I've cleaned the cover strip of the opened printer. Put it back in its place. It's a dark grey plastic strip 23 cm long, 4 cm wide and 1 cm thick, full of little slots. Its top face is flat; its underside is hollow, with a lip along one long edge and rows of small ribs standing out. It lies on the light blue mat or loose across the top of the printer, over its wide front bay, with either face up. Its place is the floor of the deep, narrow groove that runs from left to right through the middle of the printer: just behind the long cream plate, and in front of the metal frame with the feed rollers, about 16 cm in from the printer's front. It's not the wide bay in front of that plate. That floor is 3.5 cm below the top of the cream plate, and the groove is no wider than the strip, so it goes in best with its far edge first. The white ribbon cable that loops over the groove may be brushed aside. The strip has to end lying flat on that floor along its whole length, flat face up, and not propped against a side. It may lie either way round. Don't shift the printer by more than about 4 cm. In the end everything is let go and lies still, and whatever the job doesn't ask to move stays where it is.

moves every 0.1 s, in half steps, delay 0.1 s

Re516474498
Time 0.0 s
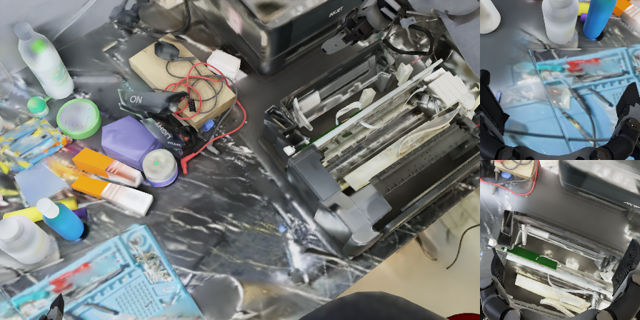C565 R543670390452582531555500584121e612643307 L416699278469558575592500539121e473694169

Re529448498
R510498503e531434496
R512496504e527430494
R511494506e521426495
R511492506e513426494
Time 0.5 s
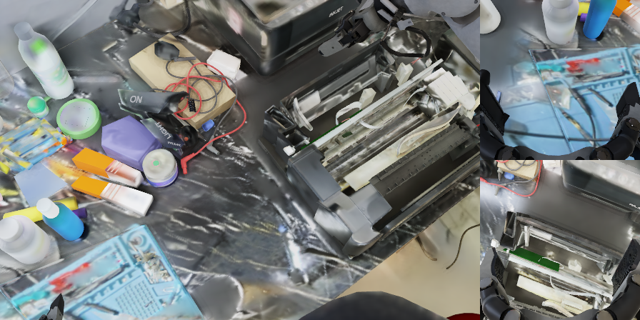C565 R542672389453583530554500584121e616631306 L416699278469558575592500539121e473694169

R507480509503504505500e511420492
R503470510503504510500e508414487
R499466510504504513500e502402486
R498462512504506515500e494392483
R506462515504508515500e487382480
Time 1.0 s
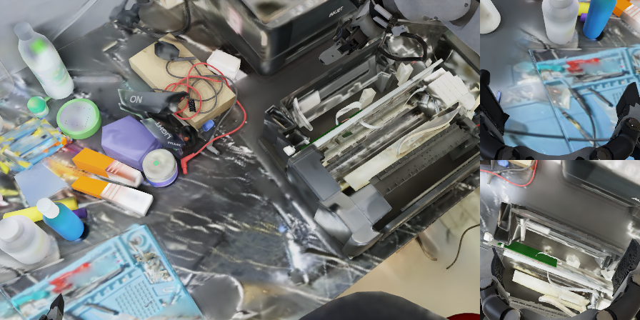C565 R541674388456585528552498586121e615618306 L416699278469558575592500539121e473694169

R512462516504508513500e477376478
R519460521504510513500e467372475
R527458524506512513500e473390474
R532454529506516513500e485414476
R534452531506516513500e497440477
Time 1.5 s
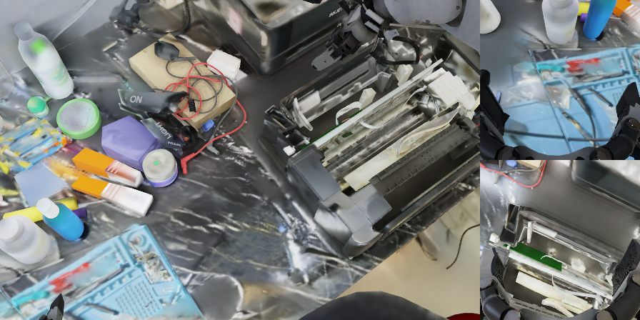C565 R539675387455585526550500587121e610605306 L416699278469558575592500539121e473694169

R526454528506514513500
R515458522506512515500
R511462522504512517500
R511462522504512517500
R511464522504512517500
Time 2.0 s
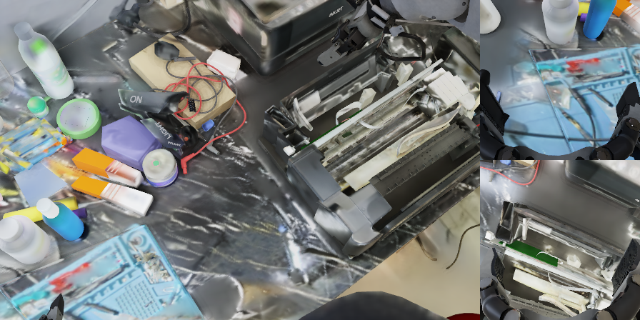C565 R541674388456586528550498586121e609600304 L416699278469558575592500539121e473694169

R511464520504512517500
R514474514505508511500
R509484509503504507500
R503492505
R502496502
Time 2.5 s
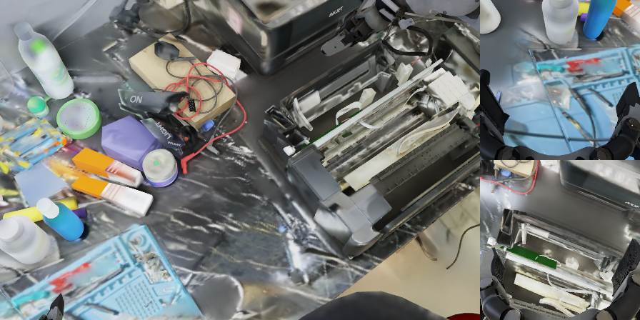C565 R543670390452582531554500584121e610599303 L416699278469558575592500539121e473694169

R500496502
hold
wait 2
R522514485498490500492
R545528470498478498492
R553534469499478496495
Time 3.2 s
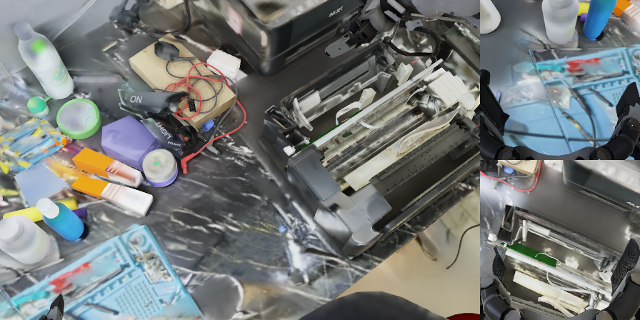C565 R547672387450582527547500588114e613600302 L416699278469558575592500539121e473694169

R551532469498478498491
R551534467498476498492
R551534471496480497495
R551532469496480497491
R555532470499476496492
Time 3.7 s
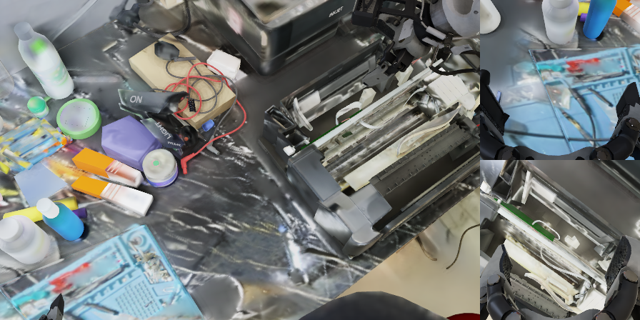C565 R559680378448585514526500596103e621606299 L416699278469558575592500539121e473694169

R551532471498478498495
R549530471498478498492
R551532467503478494492
R533518485498484500495
R516508488494488501500e330358546
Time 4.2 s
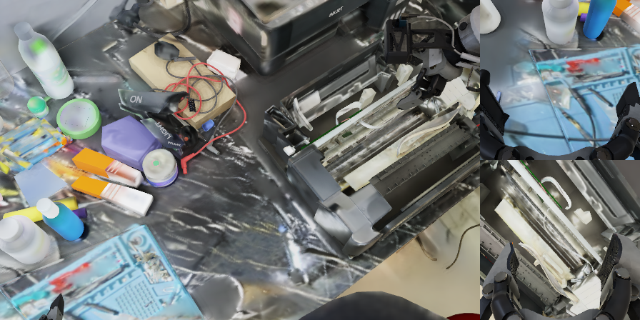C565 R569689370447584505508500600091e622608298 L416699278469558575592500539121e473694169

R549512485495474489494e320384555
R574520474496462485494e364438545
R580522463496452485492e414482534
R577524457494448485494e452508527
R571528456492450487492e473522522
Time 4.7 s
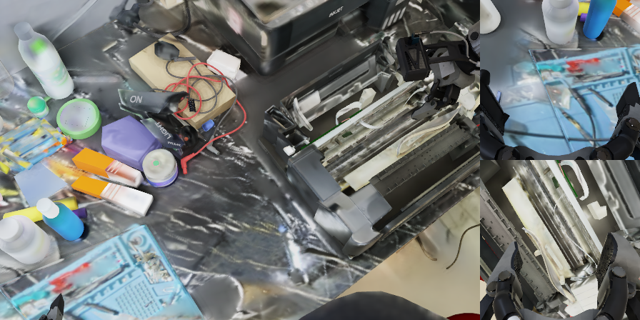C565 R579693365452587490482501598082e606597304 L416699278469558575592500539121e473694169

R560528464495458489494
R533518483499480494500
R524514487498484498494e476510513
R529516482498478498495e469512516
R535520481497478492500
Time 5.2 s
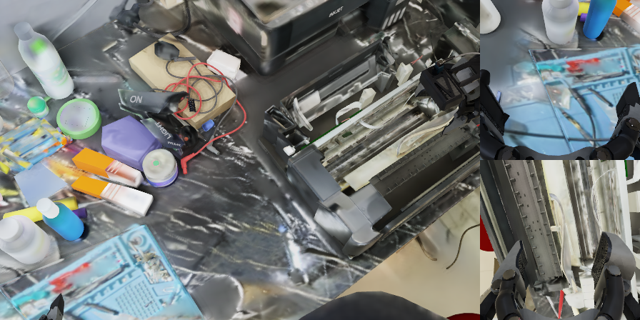C565 R589697359460589476457505590072e602600307 L416699278469558575592500539121e473694169

R520510491499488494500
R513508494499490496494
R514508490498486498494
R516510490498488498500
R513508494500490498500
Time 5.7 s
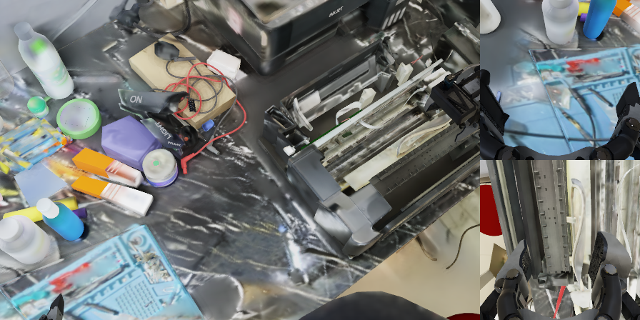C565 R593699356465589471447507585066e599602309 L416699278469558575592500539121e473694169

R513506494500490498500
R511506494498492498500
R511508494498492498500
R509506495500492498500
R505502497
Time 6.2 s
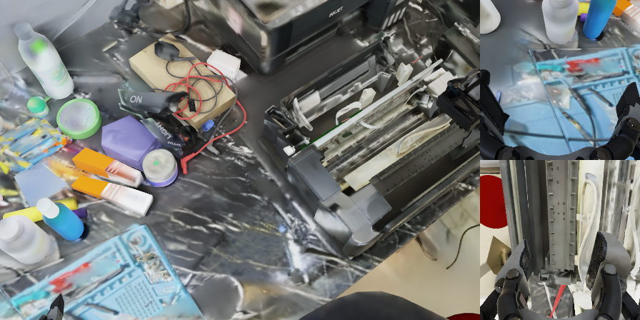C565 R596701355469590468441508581066e599603310 L416699278469558575592500539121e473694169

hold
hold
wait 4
R485512490500502502494
R471524480497502504494
R462528472497502506490
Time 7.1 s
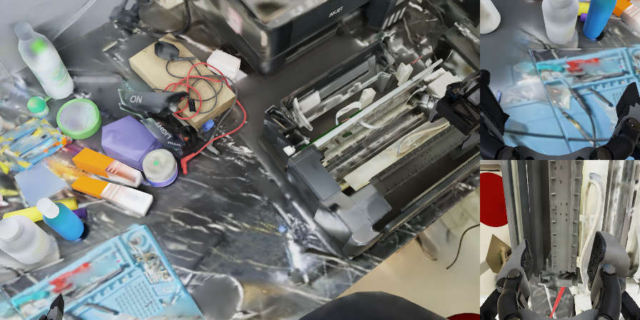C565 R594703353468589468441508581061e599603309 L416699278469558575592500539121e473694169

R465526475497504506493
R474514482497502506500
R482516487
R485520492
R489514492
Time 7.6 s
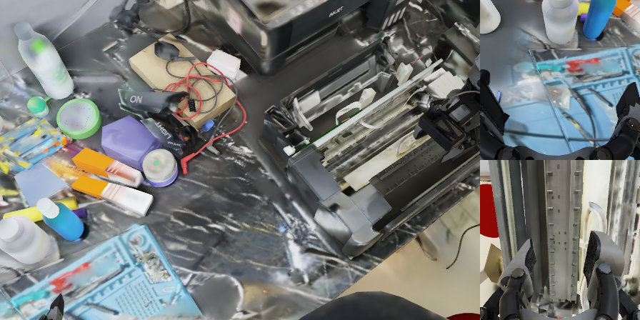C565 R588709349466588467442508581055e599602309 L416699278469558575592500539121e473694169

R495514495
R496516497
R498516498
R500514500500502502495
R500514502500502502495
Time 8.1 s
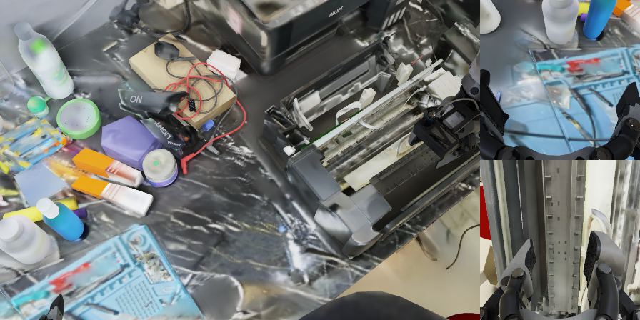C565 R588712348466588467442508581053e599604310 L416699278469558575592500539121e473694169

R500516500
R498512500
R500506500500502500474
R500502502500500502475
R498500502500500502483
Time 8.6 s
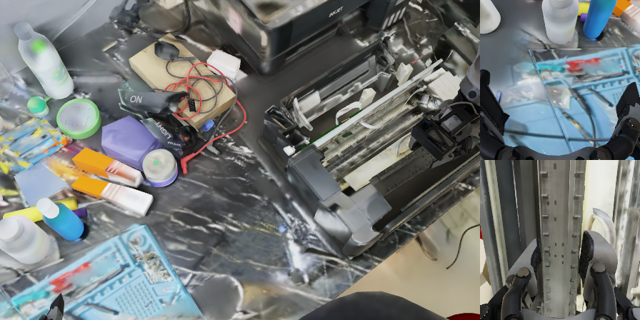C565 R588714348465588467442507581042e599606310 L416699278469558575592500539121e473694169

R500500500500502500484
R500500500500502500484
hold
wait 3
R488472498 L515494508503508505495
R479444495 L528488516505518509495
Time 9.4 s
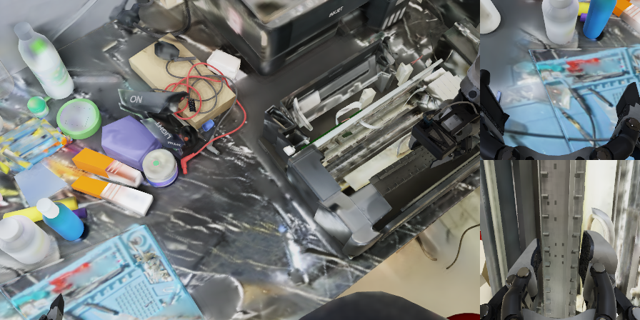C565 R587713347465588467443508582042e599604310 L417698279469557576593501537120e472694168

R472428498 L536488517505522509500
R482452501 L523492511503514507500
R472458498506498503490 L525492512503514507495
R459454490510500503490 L534486519505520509495
R451446493512500504490e482440471 L538486520507522509500
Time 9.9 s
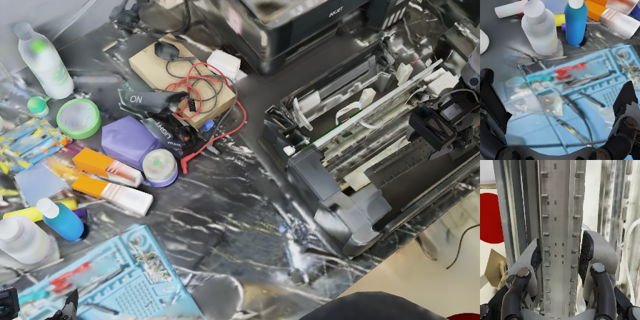C565 R580700346463588470443504582042e598594305 L425695283479552583598507521113e470693166

R443458490513502506490e480444471 L536486519507522509495
R439470489517502507490 L536488517505522509495
R434472484517502509490 L536488519505522511500
R457480490511500506490 L520492513503512507500
R455482489511500506490 L520492513503512507495
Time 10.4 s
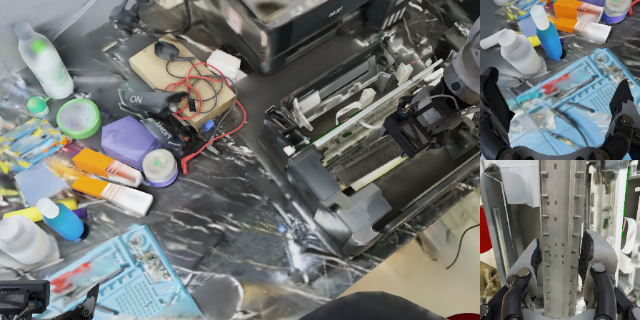C565 R566692344457589482445491583042e596582298 L433692287490547588599514504108e467692164

R441482489517502507490 L528488516505518509495
R428476483519502509490 L532486519507522509500
R451482487511500506490 L520490513503514507500
R451484487511500506490 L520492513503512507494
R439482489517502509490 L530488516505518509494
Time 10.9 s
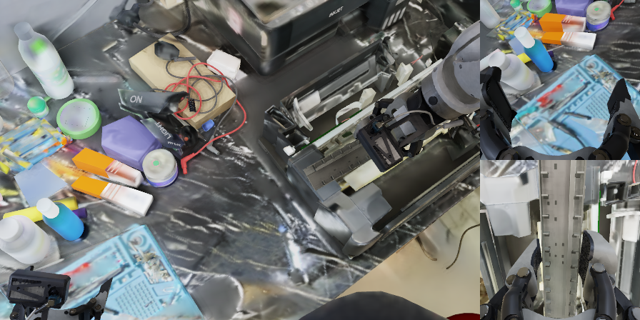C565 R553689342452588495449476583042e596576292 L439689291500542591597520491102e463692165

R428478481519502509490 L534486519505522511500
R453484487513500506490 L520490513505514507500
R454484485511500506490e504488484 L522490513505514505495
R441482489517502507490 L530490516505518509495
R426478481519502511490 L533486521505520511500
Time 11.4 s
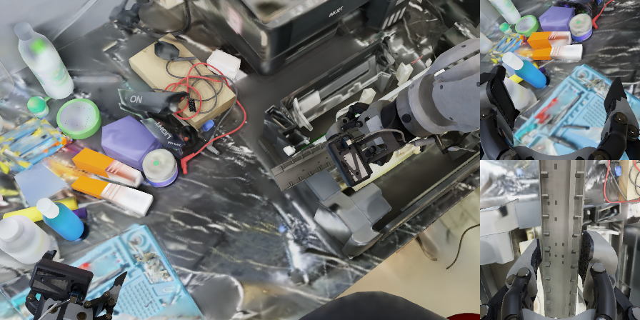C565 R538685339446584509453461579042e595572288 L447686295512538592593528476095e459691167

R452486485511500506490 L520492513503514507500
R454486485511500506490 L520490513505514507495
R441482489519502507490 L528488516505518509495
R428480479519502509490 L532486519505520511500
R452486485511500506490 L520490513503512507500e463488507
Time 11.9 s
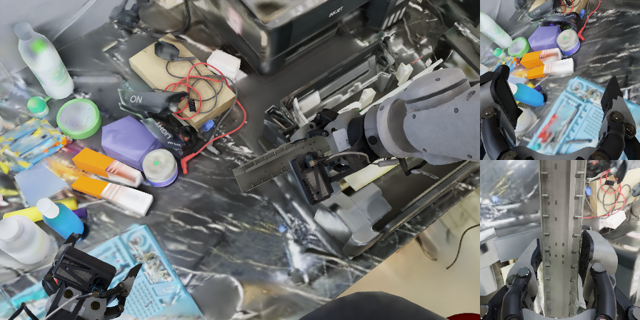C565 R522680337441577523459446574042e593570286 L454683299524536590586536463090e454690170

R454488485511500506490 L520490513505514507494e457484506
R441484487517502507490 L530490516505520511494
R430484478517500507490 L532488519505520511500
R454490483512500504490 L520490513503514507500
R481498489 L528488518505518509495e453476519
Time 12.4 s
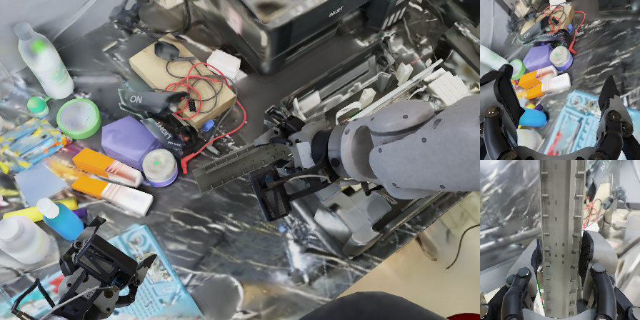C565 R509677334437570533464435567042e589569286 L461680302534535588577543453085e446687175

R496502497e505504505 L545482525508528513495e439466532
Re508504503 L553478528510534518492
L550478530510532518495
L546478531508528515492e454462552
L541482526506526511494e449456545
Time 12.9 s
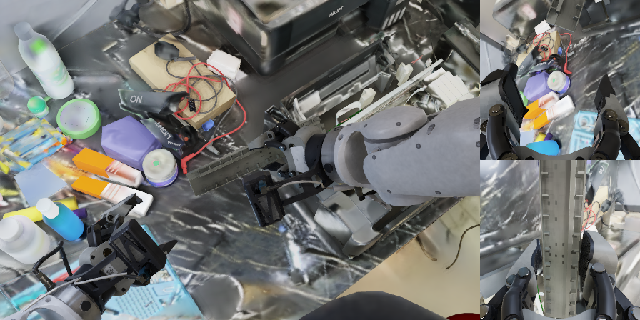C565 R509677334437570533464435567042e589569286 L474675309552533578557555439075e436681184

L528488518506520511500
L515496510503510508500
L515494508501510504495e471468518
L517492511503512505495e463460519
L511496510503510508500
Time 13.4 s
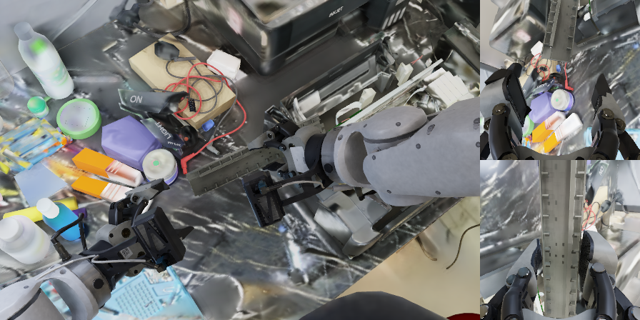C565 R509677333437570533463435567042e589569286 L479672312561533572545561434068e429673191

L511496508501508506500
L511496508501506504500
L513494508504506503500e476466515
L513496506502508502500e470460514
L505500505501508506500
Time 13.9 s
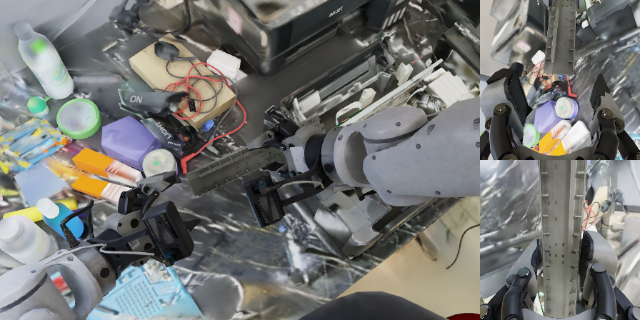C565 R509677333437570533463435567042e589569286 L482671314564534569538564433067e425668195

L503498505
hold
hold
hold
L514506514
L525512524
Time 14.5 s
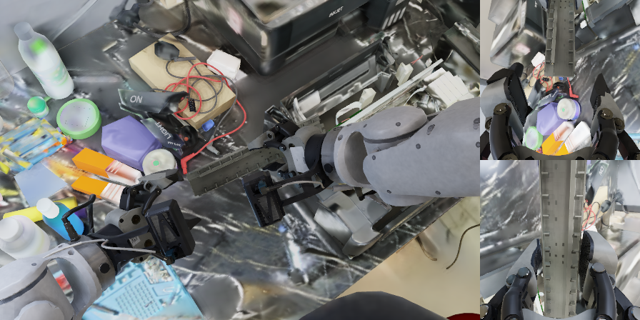C565 R509677333437570533463435567042e589569286 L483672316565535568536564433067e423665198

L529512526
L514508516e496486516
L510506514500498500493e490482513
L508508511500500502493
L512506512
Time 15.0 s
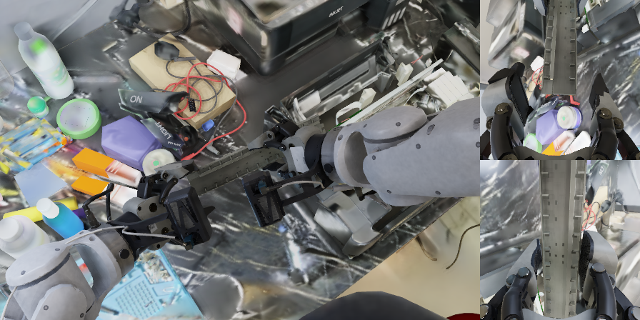C565 R509677333437570533463435567042e589569286 L488674320565535568536564433062e425664202

L510504512
L508504511
L508504511
L510502512e498490512
L509502509e495488509
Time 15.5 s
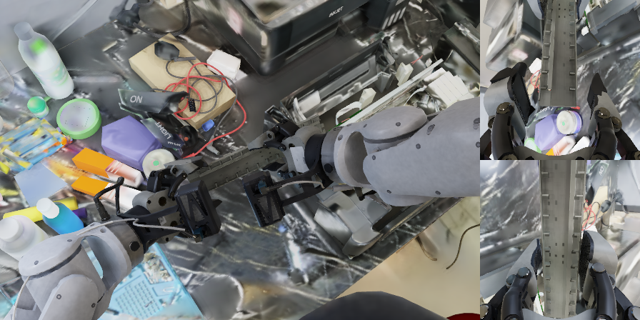C565 R509677333437570533463435567042e589569286 L491675323565535568536565433061e426664205

L504502503500500500464
L500500500498498498464
L500500500498498498477
L500500500500500500483
L498500500500500500483
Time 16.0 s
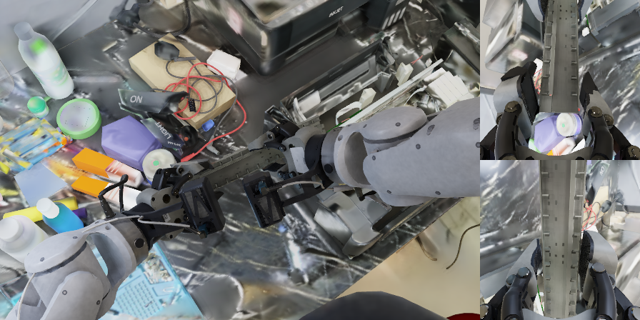C565 R509677333437570533463435567042e589569286 L491676323564535568536564432043e425663206

L500498500500500498483
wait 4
R500498500500500500521
R500498500500500500521
R500500500500500500516
hold
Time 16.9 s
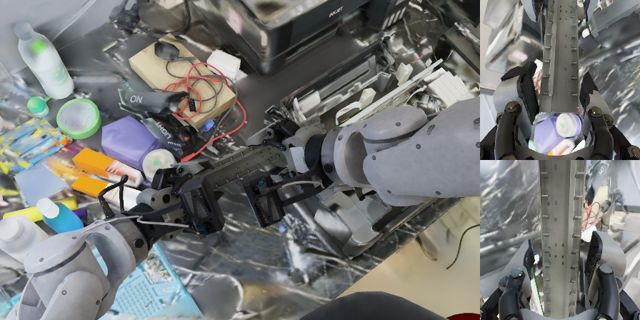C565 R509677333437570533463435567061e590569285 L492675323565535568537564432043e425663206

hold
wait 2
R519478493496500497500 L498502500505500505490
R538456485493500495500 L498502500511500508490
R527460494 L500502498505500505490
R514466498493502493500 L503504496511500506490
